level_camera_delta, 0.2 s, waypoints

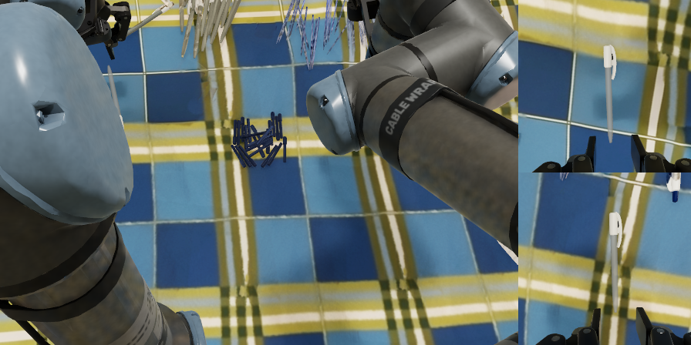R 166 759 437, 0 100 -1, 98 0 21, 35. L -263 759 540, 0 100 0, -97 0 -24, 35. Camera 844, -1 91 40, 100 1 0

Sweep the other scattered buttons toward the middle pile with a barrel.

done
